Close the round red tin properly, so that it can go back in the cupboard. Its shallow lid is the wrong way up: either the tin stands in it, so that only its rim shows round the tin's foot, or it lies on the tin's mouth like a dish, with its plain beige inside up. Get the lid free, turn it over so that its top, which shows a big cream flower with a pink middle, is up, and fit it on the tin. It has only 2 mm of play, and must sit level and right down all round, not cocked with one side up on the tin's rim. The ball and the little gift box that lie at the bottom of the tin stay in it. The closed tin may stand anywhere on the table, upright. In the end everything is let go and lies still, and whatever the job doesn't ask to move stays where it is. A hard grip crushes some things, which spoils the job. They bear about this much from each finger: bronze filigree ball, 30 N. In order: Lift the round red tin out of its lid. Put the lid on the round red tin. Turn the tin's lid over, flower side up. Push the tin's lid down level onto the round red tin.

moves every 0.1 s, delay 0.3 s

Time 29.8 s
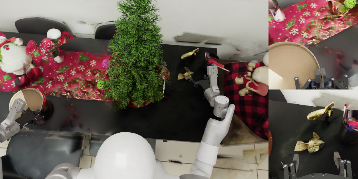C568 R590786382484558580598501519071e578775257 L388776330538565566587500450002e385730211

L499504501
L499501501500500500526
L499501500500500500526
L500500500500500500521
L500500500500500500505
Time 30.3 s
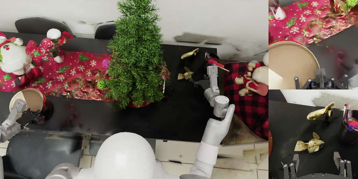C568 R590786382484558580598501519071e578775257 L387778331538565566587499451005e385730211

hold
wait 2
L500494500
L500488500
L500485501
L500485500
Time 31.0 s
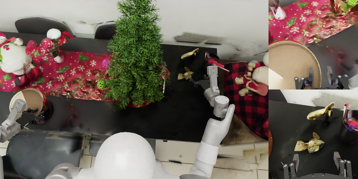C568 R590786382484558580598501519071e578775257 L387778331538565566587499451027e385730211

L501487500
L501493500
L501498500
hold
hold
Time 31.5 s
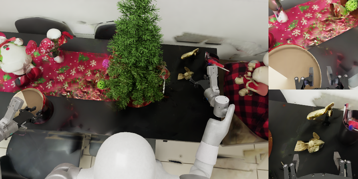C568 R590786382484558580598501519071e578775257 L387772331537565567587500451027e385730210

L497499495504502505500
L492499491508503510500
L492501490507502508500
L492500490507501508500
L491500489509502510500
L492500490508501509500
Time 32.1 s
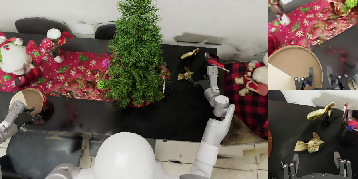C568 R590786382484558580598501519071e578775257 L386771329534563570585510449027e387730207

L491501491507501509500
L491500490508502510500
L492501490507502508500
L492502490507502508500
L490502490509502510500
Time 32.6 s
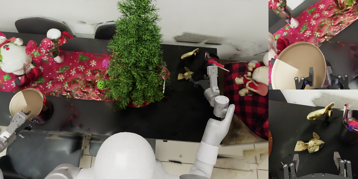C568 R590786382484558580598501519071e578775257 L381771324526558577580532449027e394732200

L491502491507501508500
L491502492507501508500
L490501491509502510500
L491502492508501508500
L491502493508501508518
